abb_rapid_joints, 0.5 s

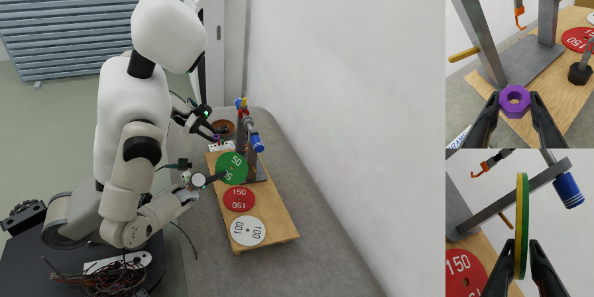R joints 14 -30 32 -23 -52 -28 6, 200 -100 175, 94 32 9, 11 -55 83, 9. L joints -9 47 -39 -16 -24 -1 -1, 232 113 141, 68 -65 -35, -72 -68 -14, 26. Camera 41 -712 827, 19 73 -66, 97 -25 0
T_ROB_R: MoveAbsJ [13.9,-30.4,32.4,-23.2,-52.1,-28.3,5.9], vmax, fine, tool0;
T_ROB_R: g_MoveTo 9.2;
T_ROB_L: MoveAbsJ [-9.2,47.4,-38.7,-15.6,-23.7,-1.5,-1.2], vmax, fine, tool0;
T_ROB_L: g_MoveTo 25.7;

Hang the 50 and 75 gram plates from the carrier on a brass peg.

T_ROB_R: MoveAbsJ [9.8,-24.7,31.2,-22.9,-43.7,-28.5,13.3], vmax, fine, tool0;
T_ROB_R: g_MoveTo 0.0;
T_ROB_L: g_MoveTo 0.0;
